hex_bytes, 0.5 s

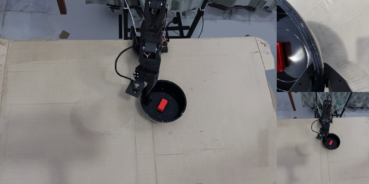R 68 729 341, -3 89 -45, -84 22 50, 2. Camera 792, 7 91 42, 100 -8 0

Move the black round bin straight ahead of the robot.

8168ED8D177E84C916FFF
